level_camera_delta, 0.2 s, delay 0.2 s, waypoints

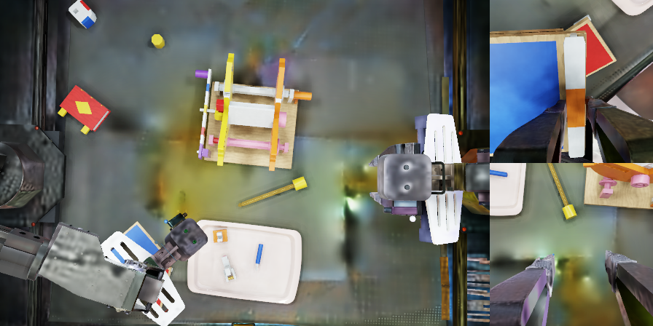R 180 569 2, -51 86 -1, -1 0 100, 36. L -177 695 -161, -14 98 -16, 67 -3 -74, 13. Camera 846, -1 100 4, 100 1 0

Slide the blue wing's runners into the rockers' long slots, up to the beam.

R499499500500500500501 L613436568472542487487
